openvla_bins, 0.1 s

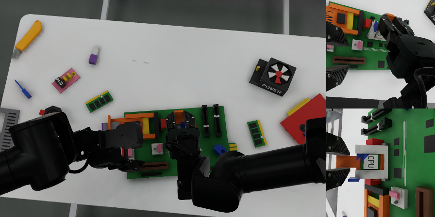R 44 25 1100, -5 -45 89, -100 7 -2, 25. L -67 119 1031, 49 19 85, 15 94 -30, 36. Camera 1158, 0 -31 -95

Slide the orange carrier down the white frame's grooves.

128 128 128 128 128 128 96 128 128 128 128 128 128 91
